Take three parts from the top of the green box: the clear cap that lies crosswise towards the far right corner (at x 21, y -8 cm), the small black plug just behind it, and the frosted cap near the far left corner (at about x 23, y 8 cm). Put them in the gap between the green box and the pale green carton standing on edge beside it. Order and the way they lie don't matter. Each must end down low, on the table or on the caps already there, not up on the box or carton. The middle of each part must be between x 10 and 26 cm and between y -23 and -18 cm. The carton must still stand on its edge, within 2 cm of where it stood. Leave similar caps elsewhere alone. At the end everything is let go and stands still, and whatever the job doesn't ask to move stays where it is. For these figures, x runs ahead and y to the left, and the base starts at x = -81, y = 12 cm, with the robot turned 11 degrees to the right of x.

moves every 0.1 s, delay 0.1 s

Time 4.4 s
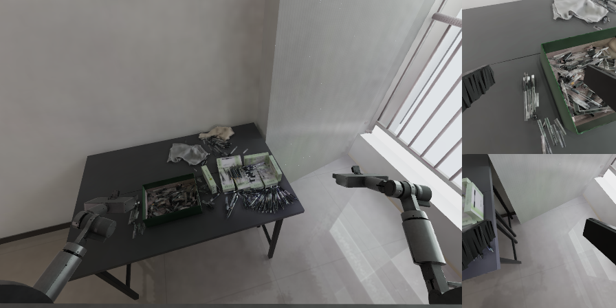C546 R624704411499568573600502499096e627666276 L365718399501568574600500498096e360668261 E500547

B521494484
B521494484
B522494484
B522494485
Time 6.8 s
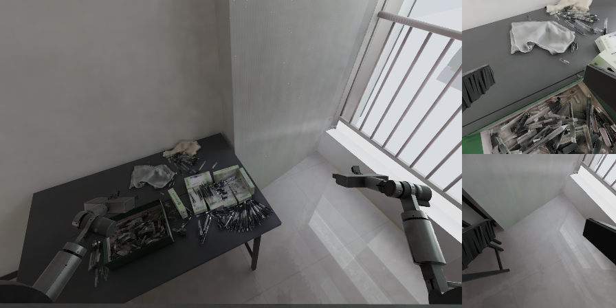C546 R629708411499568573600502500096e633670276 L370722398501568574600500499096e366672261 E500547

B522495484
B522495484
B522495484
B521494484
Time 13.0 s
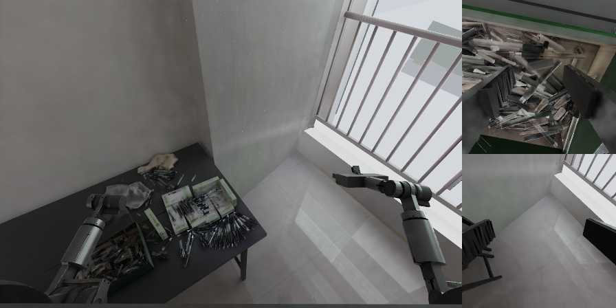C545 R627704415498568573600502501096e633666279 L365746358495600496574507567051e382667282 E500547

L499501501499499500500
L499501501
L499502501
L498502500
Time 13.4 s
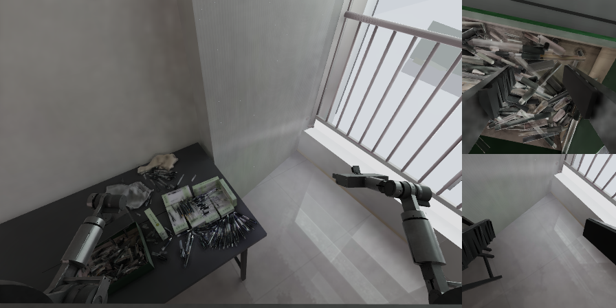C545 R627704415498568573600502501096e633666279 L365747358495600495573507568051e382667283 E500547

L498502501500499500500
L500501501
hold
hold
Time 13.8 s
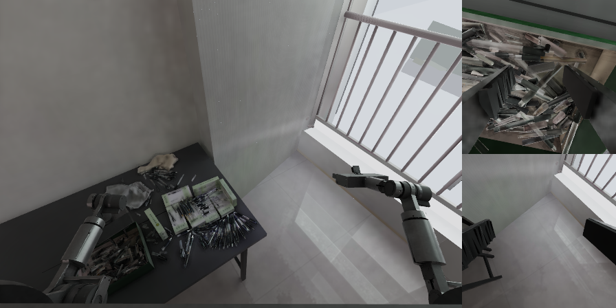C545 R627704415498568573600502501096e633666279 L365748358495600495572507569051e382667283 E500547

hold
L499506500
L499511501
L499512500
L500512500
L500511500
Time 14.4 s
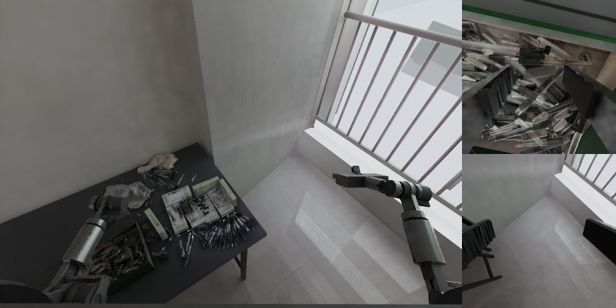C545 R627704415498568573600502501096e633666279 L364752359495600495572507569051e381667283 E500547

L500509500
L500507500
L500505500
L500503500
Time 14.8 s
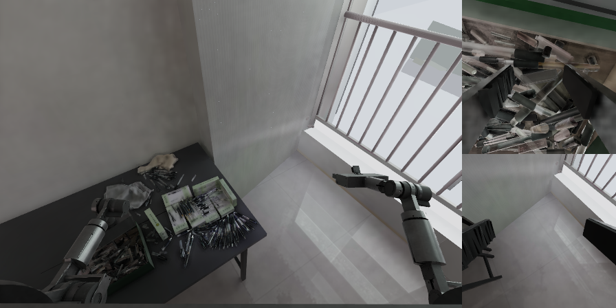C545 R627704415498568573600502501096e633666279 L365756359495600495572507569051e381667284 E500547

L500502500
L500501500500500500495
L500500500500500500495
L500500500500500500495
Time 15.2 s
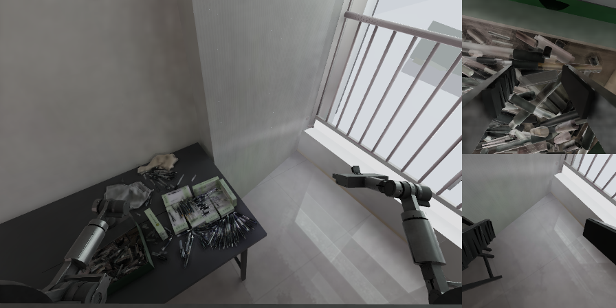C545 R627704415498568573600502501096e633666279 L365757359495600495572507569047e381667284 E500547

L499500500500500500495
L500500500500500500495
L500500500500500500495
L500500500500500500495
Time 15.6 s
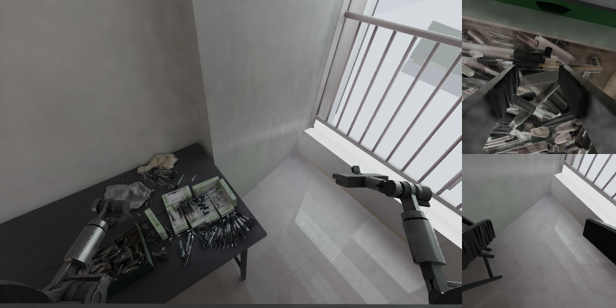C545 R627704415498568573600502501096e633666279 L364757359495600495572507569041e381667284 E500547

L500500500500500500495
L500500500500500500495
L500500500500500500508
L500494500
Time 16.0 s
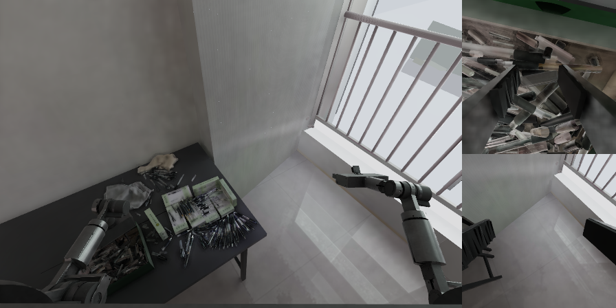C545 R627704415498568573600502501096e633666279 L364757359495600495572507569040e381667284 E500547

L500488500
L500487500
L500487500
L501488500
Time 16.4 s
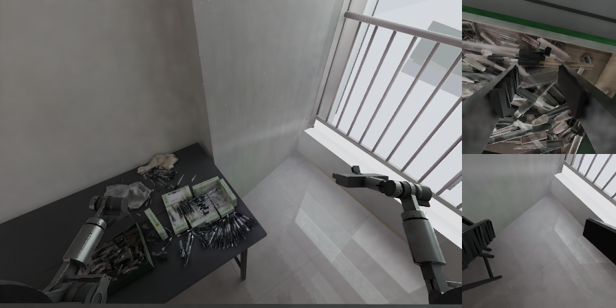C545 R627704415498568573600502501096e633666279 L364752359495600495572507569040e381667284 E500547

L503488501
L503487501
L502488501
L502488501
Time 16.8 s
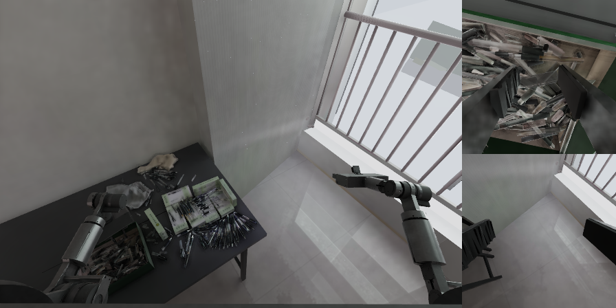C545 R627704415498568573600502501096e633666279 L365746359495600495572507569040e382667283 E500547

L503487501
L503487502
L503487502
L503487501
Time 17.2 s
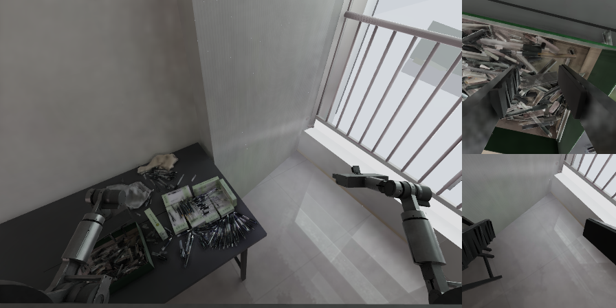C545 R627704415498568573600502501096e633666279 L366741359495600495572507569040e383667284 E500547

L503487501
L502489501
L501495501
hold
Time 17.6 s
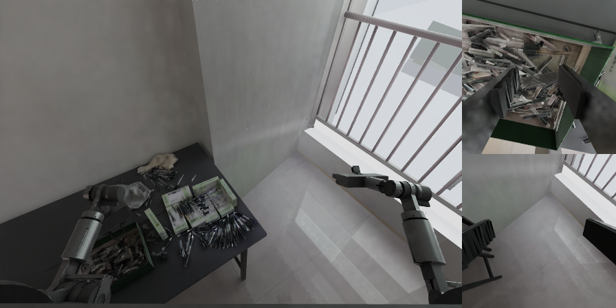C545 R627704415498568573600502501096e633666279 L367736360495600495572507569040e384666284 E500547

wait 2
L501500501500502500500e500500501
L504500502500506499500e500500501
L508500503500511499500e500500501
L511500504500516499500e500499501
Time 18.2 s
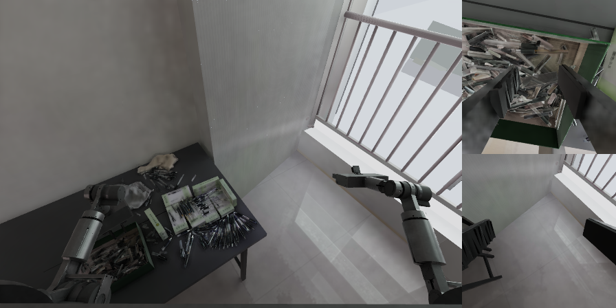C545 R627704415498568573600502501096e633666279 L369735360495600495577507564040e384666285 E500547

L515500505500521499500e501499502
L518500506500524499500e501499502
L520500505500527498500e501499502
L521500505500530498500e501499501
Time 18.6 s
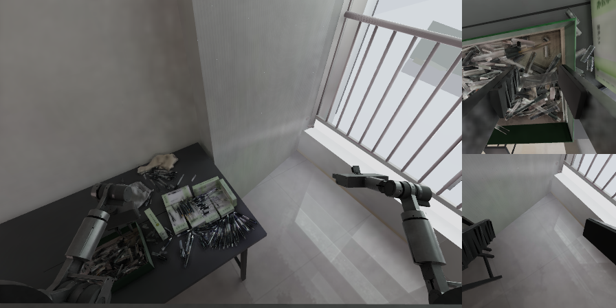C545 R627704415498568573600502501096e633666279 L376735363496600497594505534040e384666285 E500547

L523500505500531499500e501499502
L524500504500531499500e501499502
L524500503500531498500e501499501
L523501502500531498500e501499501
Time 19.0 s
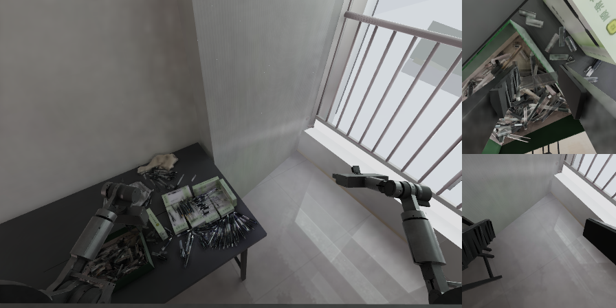C545 R627704415498568573600502501096e633666279 L386735365498600499599502486040e385666286 E500547

L522501501500530499500e502499501
L521501501500527499500e502499501
L519501500500525499500e501499501
L516500499500522500500e501500500
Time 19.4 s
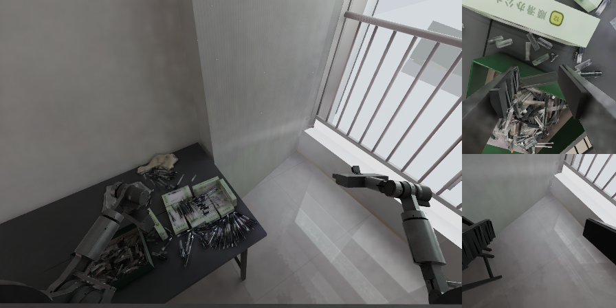C545 R627704415498568573600502501096e633666279 L396736366499600500583500444040e386665286 E500547

L513501499500517500500e501500500
L510501499500512499500e500500500
L506500500500507500500e500500500
Le500500500
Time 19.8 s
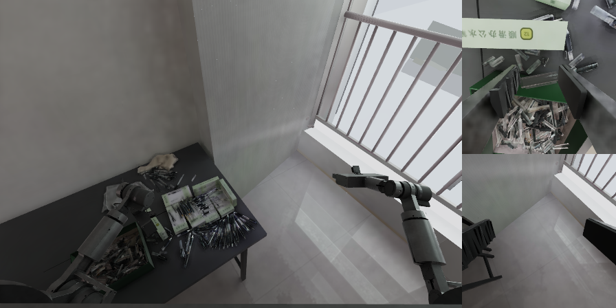C545 R627704415498568573600502501096e633666279 L401736365500600500568500426040e386665287 E500547

hold
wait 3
L501506501
L502512503500501499500
L501511503
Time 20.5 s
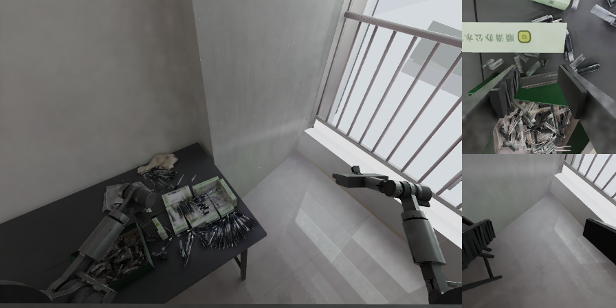C545 R627704415498568573600502501096e633666279 L402738366500600500566500425040e386665287 E500547

L500511502
L500513500
L500513499
L500513500
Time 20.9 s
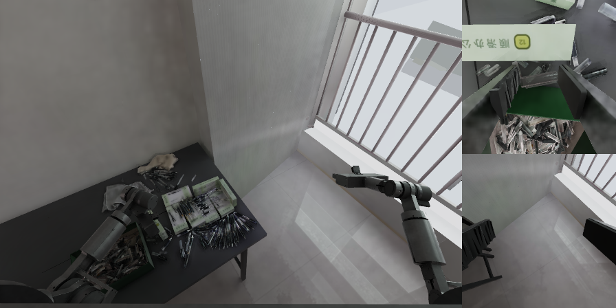C545 R627704415498568573600502501096e633666279 L402743367500600500566500425040e386665288 E500547

L500512500
L500512500
L499513500
L499513499
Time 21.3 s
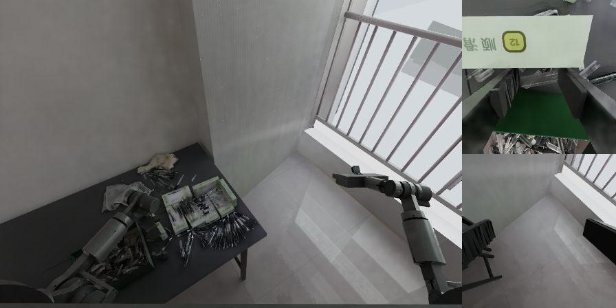C545 R627704415498568573600502501096e633666279 L402749367500600500566500425040e386665288 E500547

L500513499
L500512500
L500509500
L500507500
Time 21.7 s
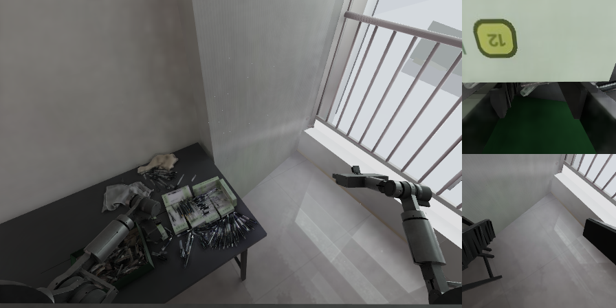C545 R627704415498568573600502501096e633666279 L402754367500600500566500425040e386664288 E500547

L500506500
L500506500
L500503500500500500514
L500500500500500500507
